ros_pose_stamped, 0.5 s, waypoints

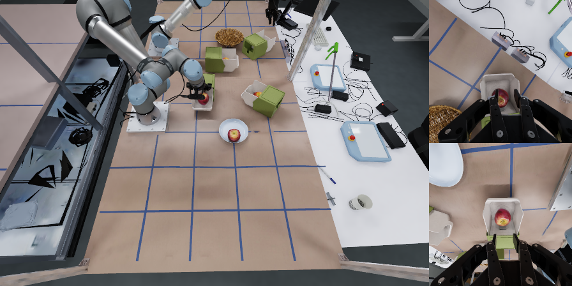R 350 -323 208, 4 50 -86, -100 8 0, 41. L 890 399 197, 18 -4 -98, 56 -81 14, 39. Camera 424 -1133 1005, 0 49 -87, 100 -1 0
right_pose: {position: {x: 0.3499, y: -0.3231, z: 0.2079}, orientation: {x: -0.656, y: 0.708, z: 0.178, w: 0.192}}
right_gripper: {position: 0.0406}
left_pose: {position: {x: 0.8904, y: 0.3991, z: 0.1966}, orientation: {x: 0.949, y: 0.301, z: 0.081, w: 0.047}}
left_gripper: {position: 0.0388}

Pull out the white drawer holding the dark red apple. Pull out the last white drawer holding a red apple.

right_pose: {position: {x: 0.3496, y: -0.3156, z: 0.2409}, orientation: {x: -0.653, y: 0.711, z: 0.178, w: 0.192}}
right_gripper: {position: 0.0880}
left_pose: {position: {x: 0.8759, y: 0.3906, z: 0.2389}, orientation: {x: 0.948, y: 0.302, z: 0.086, w: 0.045}}
left_gripper: {position: 0.0882}
